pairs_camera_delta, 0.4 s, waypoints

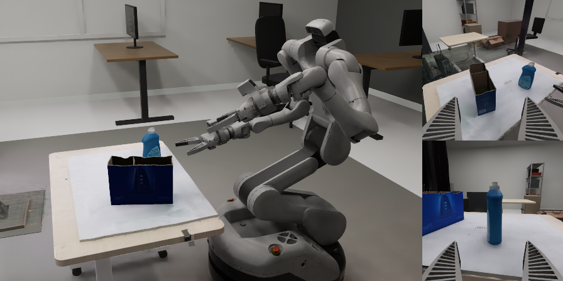R -132 38 2065, -87 29 -39, -47 -30 83, 119. L 14 -58 1622, -84 39 39, 27 -33 90, 119. Base. Camera 817, 0 -94 -34

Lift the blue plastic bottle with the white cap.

R: position x=+0 y=+0 z=+0 rotation rx=+0.3 ry=+0.1 rz=-0.1 | L: position x=+0 y=+0 z=+0 rotation rx=+0.3 ry=+0.3 rz=+0.1 | base forward=+20 left=+4 turn_left=+0.0
